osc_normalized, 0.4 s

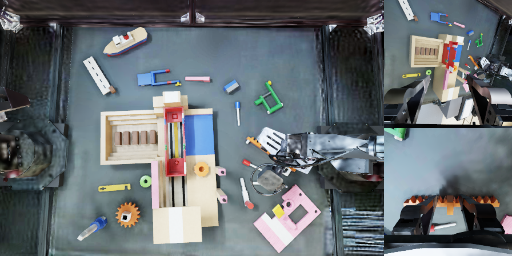R 19 -242 31, -2 2 -100, -58 -82 -1, 37. L 60 255 393, 12 -49 -86, 19 -84 50, 61. Camera 0 1 699, 12 0 -99, 1 -100 0

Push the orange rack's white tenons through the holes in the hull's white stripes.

[-0.001, 0.000, 0.003, 0.000, 0.000, 0.000, -0.18, 0.000, 0.000, 0.000, 0.000, 0.000, 0.000, -1.00]
